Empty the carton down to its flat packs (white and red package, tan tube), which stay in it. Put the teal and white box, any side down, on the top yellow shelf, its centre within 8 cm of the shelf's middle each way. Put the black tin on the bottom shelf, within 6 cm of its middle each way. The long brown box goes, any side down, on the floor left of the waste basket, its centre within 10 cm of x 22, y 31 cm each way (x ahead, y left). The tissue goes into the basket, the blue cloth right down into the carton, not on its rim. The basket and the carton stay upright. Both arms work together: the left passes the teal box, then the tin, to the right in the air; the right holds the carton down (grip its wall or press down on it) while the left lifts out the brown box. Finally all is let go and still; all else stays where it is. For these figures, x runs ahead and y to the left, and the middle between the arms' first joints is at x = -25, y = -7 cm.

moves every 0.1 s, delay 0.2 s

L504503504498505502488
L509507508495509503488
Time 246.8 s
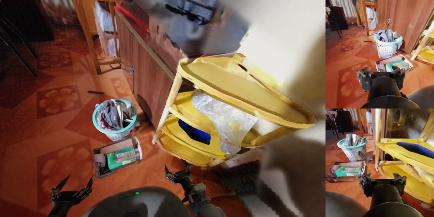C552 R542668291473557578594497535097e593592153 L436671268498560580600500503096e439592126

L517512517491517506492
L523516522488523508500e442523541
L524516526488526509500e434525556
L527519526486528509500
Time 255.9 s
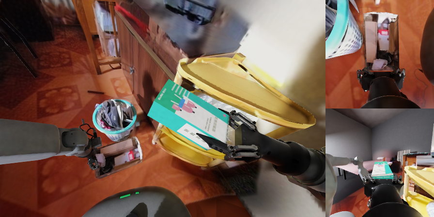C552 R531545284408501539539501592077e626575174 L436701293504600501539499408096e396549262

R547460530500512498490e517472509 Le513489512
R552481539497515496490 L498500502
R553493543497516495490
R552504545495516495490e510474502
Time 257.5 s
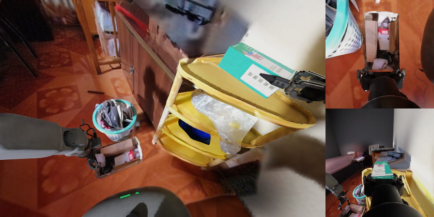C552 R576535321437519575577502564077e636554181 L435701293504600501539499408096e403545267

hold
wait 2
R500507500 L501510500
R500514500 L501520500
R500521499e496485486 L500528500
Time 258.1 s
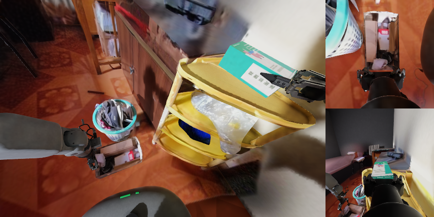C552 R576534321437518576577502564077e636553180 L436702293504600501539499408096e404547268

R499522499e496481485 L500530503
R499520499 L500526503
R499518499 L499520503
R499511498 L499510503
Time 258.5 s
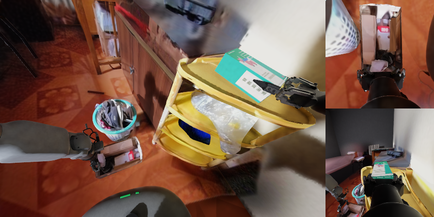C552 R577541321437518576577502564077e635549177 L436712292504600500539499408096e406553268

R499505498e498495496 L499503502
R499501499e499495497
hold
hold
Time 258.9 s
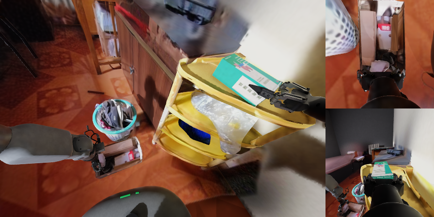C552 R577545321437518576577502564077e635548176 L436716293504600501539499408096e408557269

hold
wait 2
R500500499500500500520 L500501500499499500460
R500500499500500500520 L500502500499499500460
R504491494500500500516 L500501500500500500468
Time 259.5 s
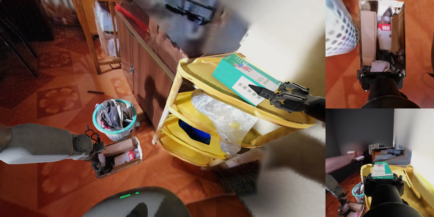C552 R577545321437518576577502564079e634547175 L436716293504600500540499408086e408557269

R507483490500500500505e496490490 L501502499500500500483
R501474480501497501500e493489485 L501491499500500500484
R492471471502494502500 L502481499500500500484
R471482465504490503500 L502461500
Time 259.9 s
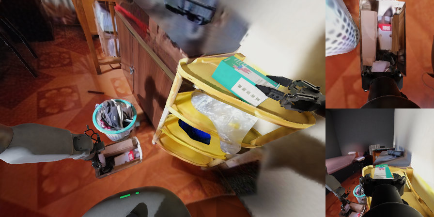C552 R576538316434517574575503566096e633547173 L436716293504600500540499408070e407555268

R452495462505485504500 L504448499
R443504461505483505500e494505491 L505440502
R444505462505483505500e496506494 L505437503
R444515464503484504500 L503436507
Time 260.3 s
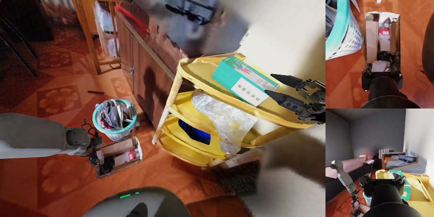C552 R560532300421507561561500579096e630548168 L437696295504600501540499408070e403541267

R445523466503486503500 L502437509
R451538472501489502500 L502438512
R457549478500492501500 L502439514500498499490e507449489
R467559486498496501500e503500504 L504447528500486500490e513460495
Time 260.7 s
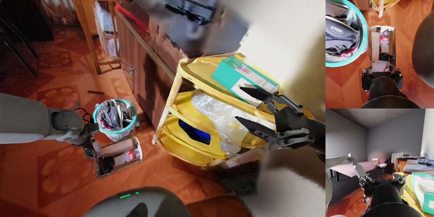C552 R539541287410501544544496590096e630549167 L437670299504600500540499408069e400521263

R473564491497498500500e506500509 L504456540500477501490
R477565494496499500500 L507473555501467501490
R478567494496499499500 L507487564502458501490
R480569495496500499500 L507507560501460501490
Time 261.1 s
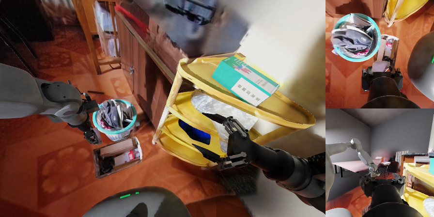C552 R528565284409502542542496591096e632549171 L440652313504600501568498427069e407511264

R481569496496500499500 L501519557501463502490e554517532
R480569496495500498500e517511543 L496531534501480502490
R480571495495501497500e515515549 L493537514501495502490
R479571496495502496500 L495533501
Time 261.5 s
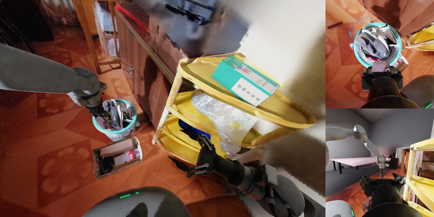C552 R520592284410505544543496590096e638550186 L445658332503600504594498466069e421516273

R478572495493502494500 L498525500
R477572494492502493500 L499517503
R477574494492503492500 L499516501
R478574497491505491500e476568479 L499511500
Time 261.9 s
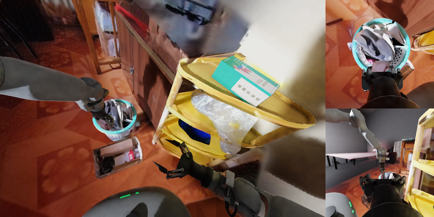C552 R513614286413512548548497588096e641558202 L444669332502600503594499467069e423524276

R477569501491508492500 L499505499
R476564505492509491500 L499502499
R475565505491509490500 L499502499
R477556504492508491500 L499502498
